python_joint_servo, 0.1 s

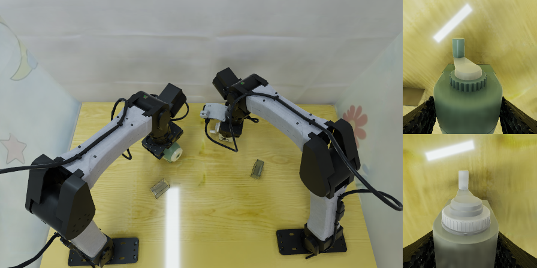R joints 31 119 97 -63 -4 -45, 355 -83 67, 4 11 -99, 97 -26 1, 49. L joints -33 105 85 -67 0 -83, 292 117 94, 3 -2 -100, 75 -66 4, 62. Camera 7 22 807, 41 -2 -91, -5 -100 0
right.servo_j([0.537, 2.072, 1.697, -1.097, -0.074, -0.778])
right.gripper.move(0.049)
left.servo_j([-0.577, 1.835, 1.479, -1.171, 0.006, -1.444])
left.gripper.move(0.062)

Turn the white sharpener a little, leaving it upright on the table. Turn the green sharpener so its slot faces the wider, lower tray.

right.servo_j([0.538, 2.066, 1.704, -1.113, -0.093, -0.787])
right.gripper.move(0.006)
left.servo_j([-0.580, 1.880, 1.527, -1.218, -0.004, -1.735])
left.gripper.move(0.020)
